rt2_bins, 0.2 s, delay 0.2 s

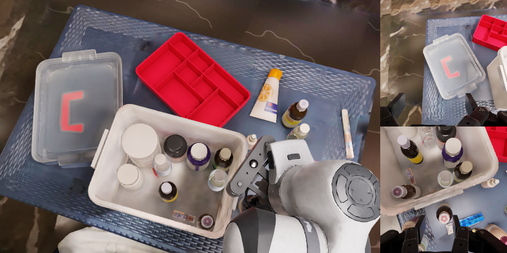R 423 -193 237, 5 20 -98, 95 -32 -2, 44. L 351 401 397, 50 -1 -86, -3 -100 -1, 88. Camera 297 -89 999, 29 9 -95, 31 -95 0

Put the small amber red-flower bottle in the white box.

0 128 124 113 130 127 141 128 128 128 128 128 128 128 0
